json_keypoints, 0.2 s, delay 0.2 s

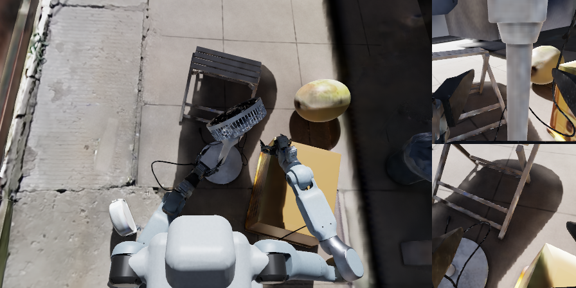R 547 -331 388, 79 22 -57, 27 -96 1, 101. L 470 -78 388, 77 -64 4, -64 -77 -6, 77. Camera 11 5 1749, 34 -6 -94, -2 -100 5
{"right": {"points": [451.4, -357.3, 456.2, 530.3, -273.0, 387.2, 563.2, -389.9, 388.9]}, "left": {"points": [377.7, -1.2, 383.6, 438.7, -115.2, 385.4, 500.4, -41.3, 390.7]}}

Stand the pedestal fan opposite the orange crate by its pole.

{"left": {"points": [379.0, -11.5, 381.0, 438.4, -126.3, 383.1, 500.9, -53.7, 389.2]}}
